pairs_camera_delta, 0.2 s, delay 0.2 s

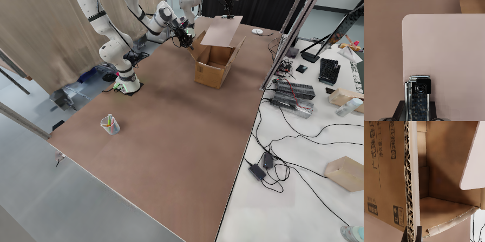R 77 -562 1119, 64 67 37, 61 -15 -78, 7. L 367 -815 1114, 30 39 87, -44 87 -23, 26. Camera 849, -1 -58 -82

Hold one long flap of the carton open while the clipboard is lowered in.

R: position x=-1 y=+3 z=-2 rotation rx=-0.2 ry=+0.2 rz=+0.2 grip=-7 | L: position x=+1 y=-2 z=-1 rotation rx=+0.0 ry=+0.0 rz=-0.1 grip=-25
